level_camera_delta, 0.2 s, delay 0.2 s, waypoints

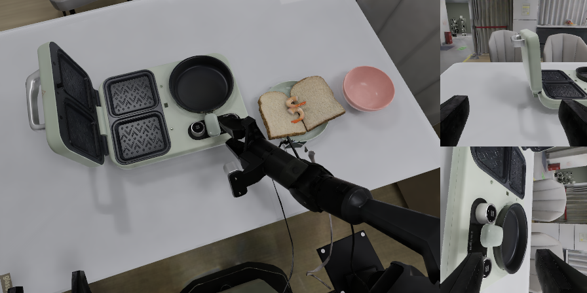R 23 619 259, -64 44 64, -21 -89 40, 46. L -284 568 -38, -24 4 97, 97 2 24, 83. Camera 760, 0 94 35, 100 0 0

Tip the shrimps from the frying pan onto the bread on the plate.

R501507500498501499501 L500500500
